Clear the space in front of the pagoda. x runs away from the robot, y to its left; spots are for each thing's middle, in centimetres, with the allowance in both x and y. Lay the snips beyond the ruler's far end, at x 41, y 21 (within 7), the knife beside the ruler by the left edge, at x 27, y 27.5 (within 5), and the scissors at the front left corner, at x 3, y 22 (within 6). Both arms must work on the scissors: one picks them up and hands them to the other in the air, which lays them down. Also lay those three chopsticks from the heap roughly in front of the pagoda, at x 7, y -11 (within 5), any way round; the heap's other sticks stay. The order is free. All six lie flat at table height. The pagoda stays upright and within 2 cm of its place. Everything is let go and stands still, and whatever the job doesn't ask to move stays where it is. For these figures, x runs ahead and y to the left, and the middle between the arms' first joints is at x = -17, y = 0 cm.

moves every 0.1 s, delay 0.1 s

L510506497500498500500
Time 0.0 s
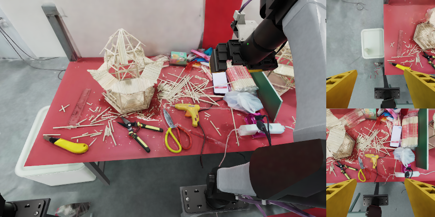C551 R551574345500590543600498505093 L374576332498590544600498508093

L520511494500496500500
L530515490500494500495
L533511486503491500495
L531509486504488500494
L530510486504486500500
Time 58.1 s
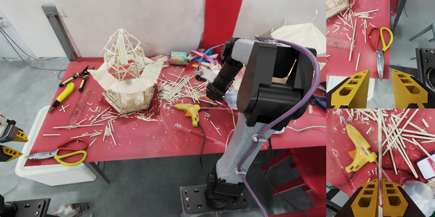C551 R553629362489599508563501578003 L394628308560580507515497401039

R471488470507487503497
R469489473507487503497
R467490474507487503497
R465491476507487503497
R464492476506487504497
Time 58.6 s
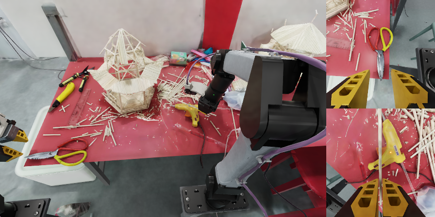C551 R543630347488599506550501587003 L394628308560580507515497401039

R463492478506487504497
R462492479505487504497
R460493480505487504497
R460493480505488504497
R459494481504489505497
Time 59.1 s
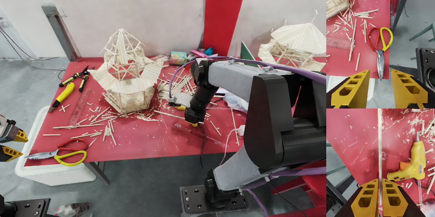C551 R528631337487599504531500595003 L394628308560580507515497401039

R459494483504490505497
R459494484504491505497
R458494484504491505497
R460495484503491505497
R461497486503491505497
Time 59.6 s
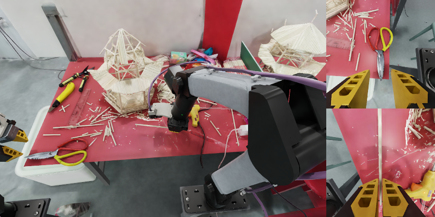C551 R511632327485599502510500599003 L394628308560580507515497401039

R469505489503493504497
R475512491502496504497
R484519495501499503497
R489520499501501503497
R492512503502502503497
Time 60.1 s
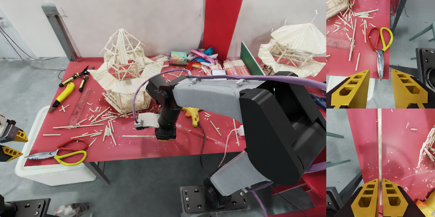C551 R503637322485599500502500600003 L394628308560580507515497401039

R493509505503501504497
R494508506503501504497
R495510504502501503497
R496506503
R496504503
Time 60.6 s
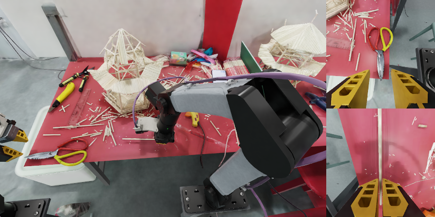C551 R503643322484599501503499600003 L394628308560580507515497401039

R496504503501501503497
R497506502
R497508502
R497506502
R497503502
